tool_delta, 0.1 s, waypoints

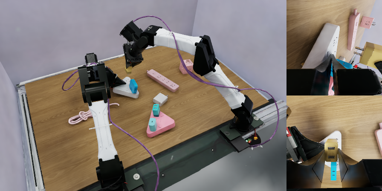R -68 702 915, -39 79 48, 90 21 38, 25. L -102 789 882, 61 57 55, 48 -82 31, 0. Camera 837, 0 71 70, 100 -1 0

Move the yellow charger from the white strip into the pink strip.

R504498493502502500487 L493472506511500495500
